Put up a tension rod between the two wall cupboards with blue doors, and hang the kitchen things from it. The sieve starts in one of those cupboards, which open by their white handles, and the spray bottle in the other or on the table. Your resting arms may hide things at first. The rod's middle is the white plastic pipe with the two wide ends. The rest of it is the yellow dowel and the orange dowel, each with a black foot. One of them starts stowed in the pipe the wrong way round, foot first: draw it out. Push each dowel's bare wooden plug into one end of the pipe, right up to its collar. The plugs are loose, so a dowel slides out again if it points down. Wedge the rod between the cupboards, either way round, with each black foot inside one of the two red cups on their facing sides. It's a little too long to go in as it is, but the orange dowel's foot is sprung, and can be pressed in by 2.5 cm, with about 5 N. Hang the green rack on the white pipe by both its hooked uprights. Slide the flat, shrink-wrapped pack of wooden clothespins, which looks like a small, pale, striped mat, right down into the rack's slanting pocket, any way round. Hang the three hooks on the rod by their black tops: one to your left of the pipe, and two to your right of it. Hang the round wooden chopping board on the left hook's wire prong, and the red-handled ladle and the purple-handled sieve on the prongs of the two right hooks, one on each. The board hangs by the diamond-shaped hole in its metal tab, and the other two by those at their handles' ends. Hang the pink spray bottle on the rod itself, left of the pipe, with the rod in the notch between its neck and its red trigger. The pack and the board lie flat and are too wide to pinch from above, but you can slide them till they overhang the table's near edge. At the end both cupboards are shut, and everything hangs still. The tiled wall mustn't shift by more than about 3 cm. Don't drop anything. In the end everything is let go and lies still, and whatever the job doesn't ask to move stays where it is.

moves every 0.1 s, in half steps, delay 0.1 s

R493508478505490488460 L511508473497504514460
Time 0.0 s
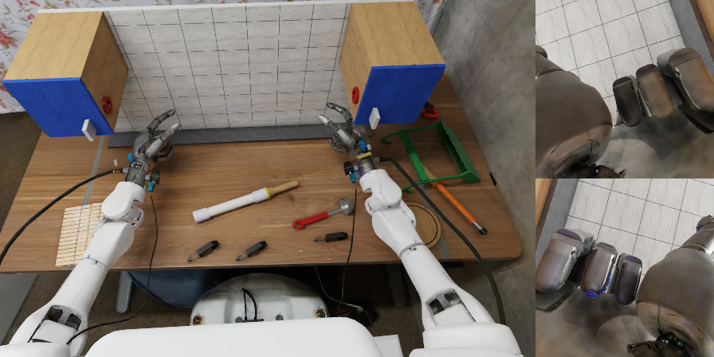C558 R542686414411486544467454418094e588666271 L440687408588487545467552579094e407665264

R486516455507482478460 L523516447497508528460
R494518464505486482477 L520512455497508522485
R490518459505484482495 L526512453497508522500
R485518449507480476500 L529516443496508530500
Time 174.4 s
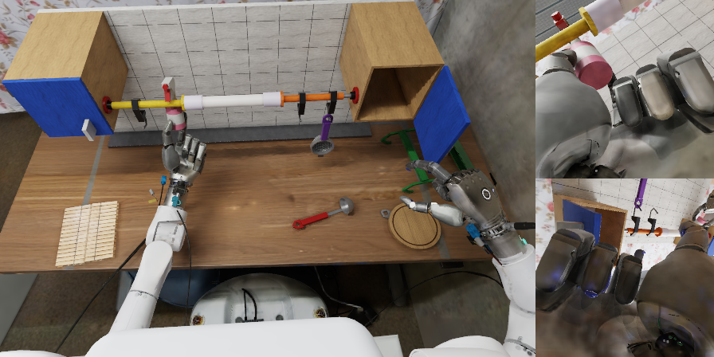C558 R578658341432547556492571430058e586669230 L448662389522407529546536582037e431675249

L500518496504498500490
L500518496504498500490
L500518494506500498490
L500518496506500498490
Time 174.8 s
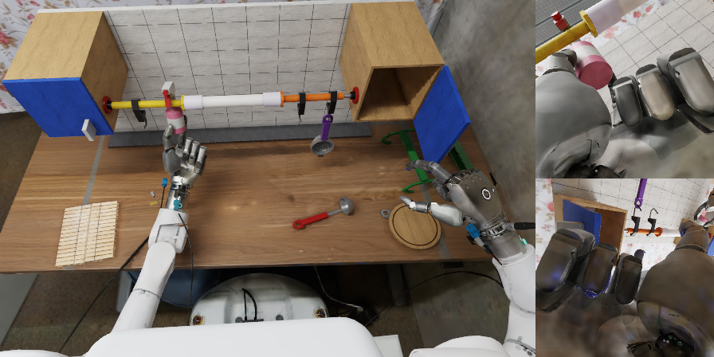C558 R578658341432547556492571430058e586669230 L448664387522406525545532583037e431675251

L500514500
L500508502
L500504502498500500527
L500504500498500500527
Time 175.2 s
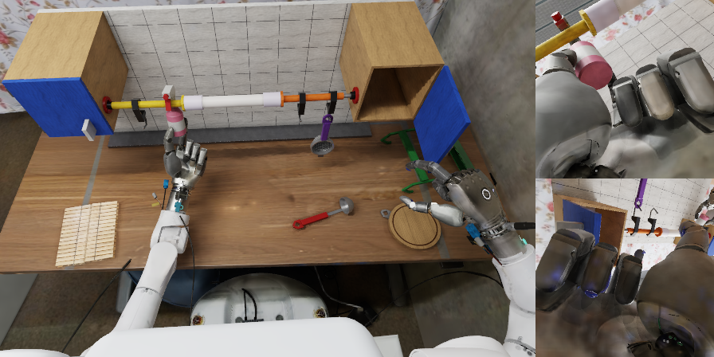C558 R578658341432547556492571430058e586669230 L448665387521405523545530584037e432675252

L500504500500500500522
L500506500
L500506502
hold
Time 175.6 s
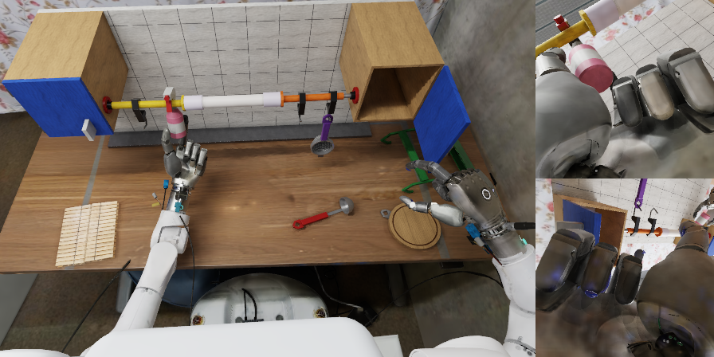C558 R578658341432547556492571430058e587668230 L448665387522405523545530584058e432675252

hold
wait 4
R524484491498498506478 L496514494492500504500
R549470484493496512478 L491530489486500507500
R559470483491496510492 L489536483486502509500
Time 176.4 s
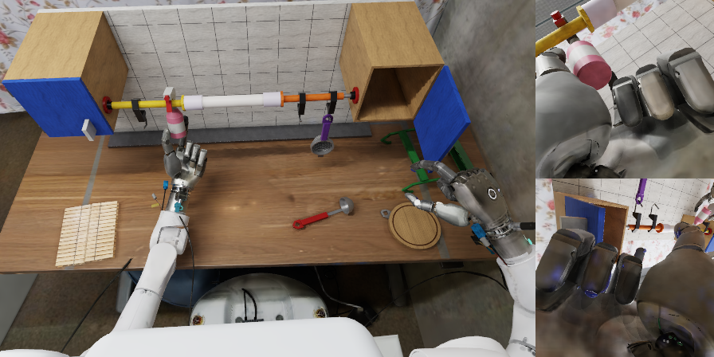C558 R581654340430545555490571430043e590666230 L447668387523406526545534583058e431675251

R557478483489494509500 L491532484486502509500
R559474483489494513500 L495530482483500511500
R557478485487494511500 L497528480483500511500
R553482489485492513500 L524510469487496515500
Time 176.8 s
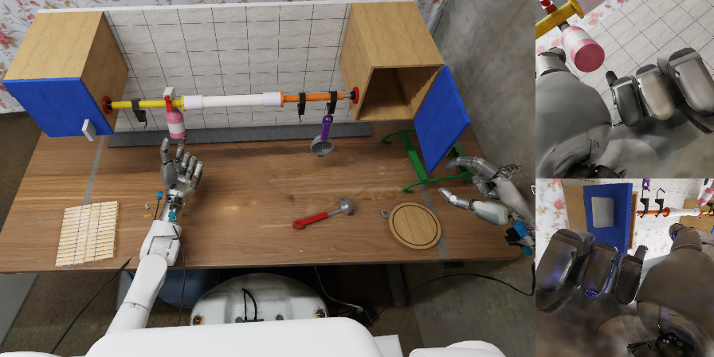C558 R595646336423540550485565425038e606654227 L446675384530413538542548577058e427675242

R552484493483490517500 L550490463489492521500
R542494496481490515500 L558482463493494518500
R532506500479490513500 L558482461493494516500
R526508503479488515500 L560484461491492520500
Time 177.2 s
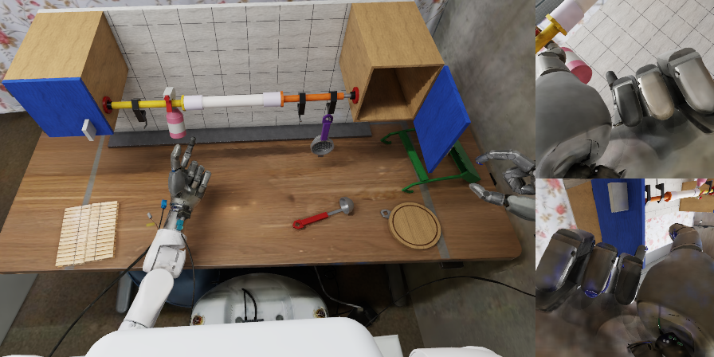C558 R605640336415533542482556419038e617642230 L455674378540421546529559575058e428675232

R520510505481490513500 L556484463491494516500
R511512511481490513500 L556482463493492518500
R511510515479488515500 L560484461491490522500
R505516512481488511500e499508522 L556486465491494516500
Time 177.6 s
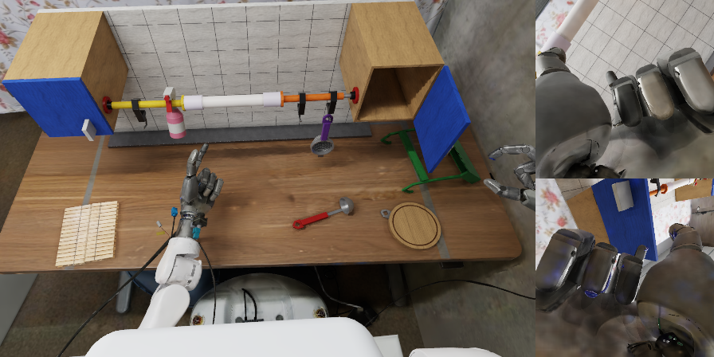C558 R610639338409526532481543412038e620637236 L467672371548432555514568572058e430674225

R499522516479486513500e489528517 L546494470497496522482
R507502524481488523500 L539504476500494534482
R498504536477486523500 L531516482502494538493
R492516540475484521500 L525520485502496536500
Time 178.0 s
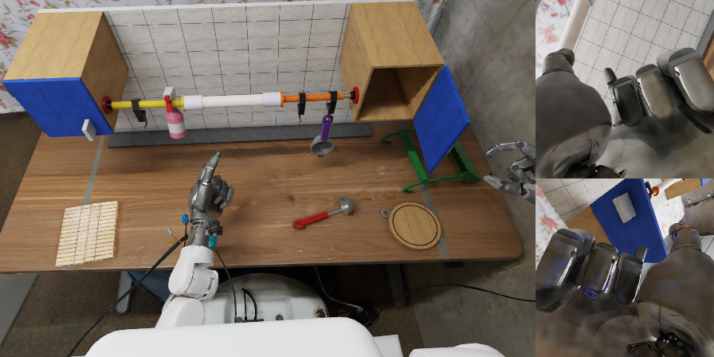C558 R611643342404519519486525404038e620639242 L475672366560444557496569573041e432673221

R491522550477484521500 L521526489502496538500
R493526560477486521500 L523524489504498538500
R494526568479488521500 L520520491504498534500
R496526570481488521500 L518520491502496532500
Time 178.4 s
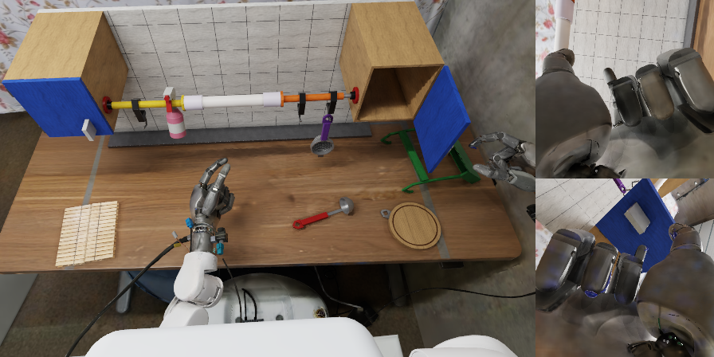C558 R610649353400507507494506400038e618642253 L479676364571460557476563574041e430673221

R497518556487492517500 L514514493501498524500
R498502532496496508500 L516518493501498528500
R499496510 L518518491504496536500
R500496502 L523520489504498538500
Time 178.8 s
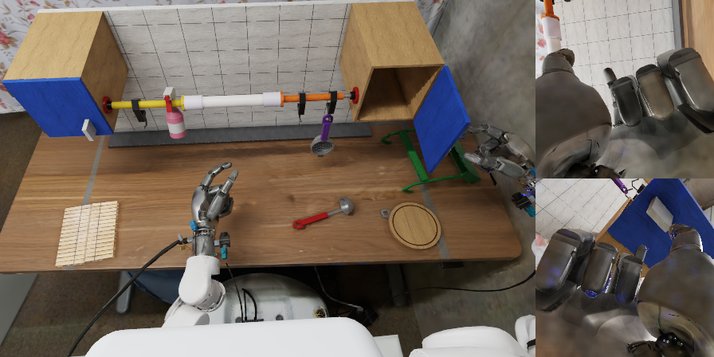C558 R610651360400500503497500400038e615644264 L482679362576473559462555574041e429673221

L523524489502498538500
L525524489500498538500
L529518489500500538500
L531518490498504538500
